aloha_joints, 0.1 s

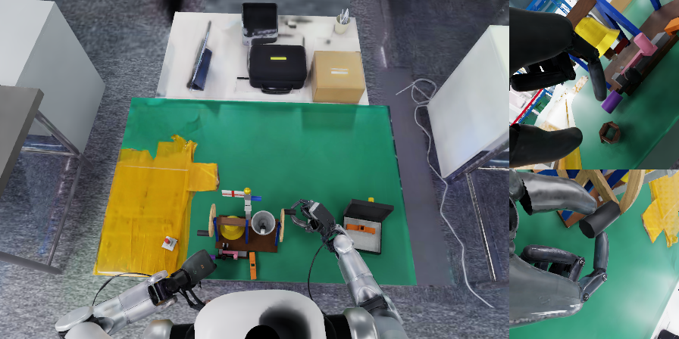R joints -21 -15 26 -65 -10 14 -11, 445 -138 147, 8 98 -21, 99 -10 -9, 20, tips 66 134 62, 40 128 141, 26 99 68, 2 107 71, -20 113 68. L joints -21 43 -67 -109 -74 -19 2, 270 183 55, 33 8 -94, -28 96 -2, 35, tips 52 -123 93, 6 -133 148, -8 -97 68, -29 -99 69, -49 -98 67. Camera 79 14 1326, 41 -2 -91, -3 -100 1
[-0.365, 0.754, -1.169, -1.895, -1.297, -0.338, 0.029, 0.36, 0.052, -0.123, 0.093, 0.006, -0.133, 0.148, -0.008, -0.097, 0.068, -0.029, -0.099, 0.069, -0.049, -0.098, 0.067, -0.362, -0.259, 0.458, -1.127, -0.181, 0.238, -0.198, 0.19, 0.066, 0.134, 0.062, 0.040, 0.128, 0.141, 0.026, 0.099, 0.068, 0.002, 0.107, 0.071, -0.020, 0.113, 0.068]

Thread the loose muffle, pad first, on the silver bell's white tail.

[-0.365, 0.759, -1.194, -1.891, -1.302, -0.347, 0.063, 0.41, 0.052, -0.123, 0.093, 0.006, -0.133, 0.148, -0.008, -0.097, 0.068, -0.029, -0.099, 0.069, -0.049, -0.098, 0.067, -0.362, -0.259, 0.458, -1.127, -0.181, 0.238, -0.198, 0.00, 0.067, 0.134, 0.062, 0.040, 0.128, 0.140, 0.026, 0.099, 0.068, 0.002, 0.107, 0.071, -0.020, 0.113, 0.068]
